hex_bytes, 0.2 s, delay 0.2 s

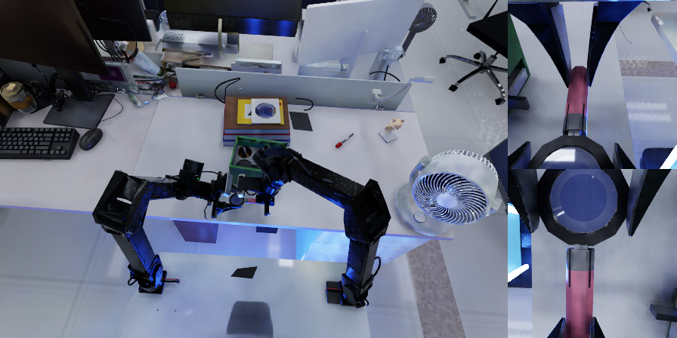R 40 857 400, -28 96 -2, 6 4 100, 15. L -32 863 405, 93 37 -7, -7 0 -100, 51. Camera 932, 2 85 52, 100 -2 0

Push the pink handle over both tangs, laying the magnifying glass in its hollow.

8037FB7FC800800800FFF7FC7FF80080080080082D
